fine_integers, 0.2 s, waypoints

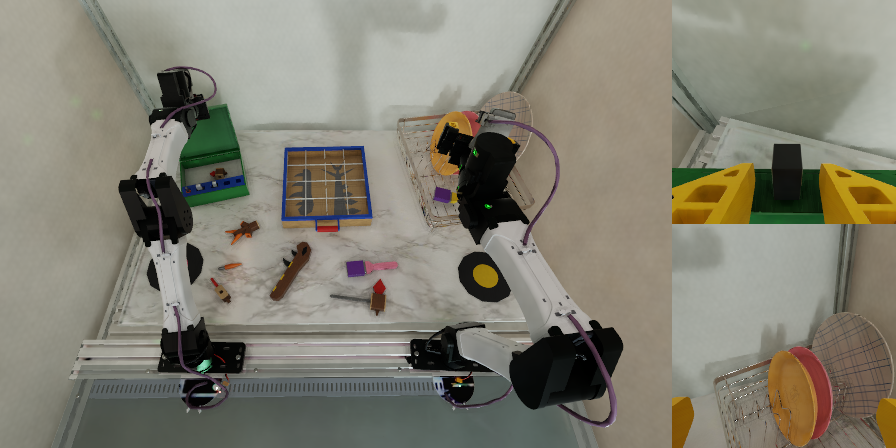R 398 -322 361, 94 -31 -12, -31 -95 -5, 93. L 670 404 207, 84 23 -50, 27 -96 0, 32. Camera -116 -2 854, 51 -2 -86, -1 -100 2
39820,-32172,36150,21924,-4039,19569,9300,67007,40431,20742,-25863,-3500,-14946,3233

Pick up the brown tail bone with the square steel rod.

39818,-32170,36169,21919,-4040,19577,9300,66967,40260,21050,-25783,-3529,-15136,3344
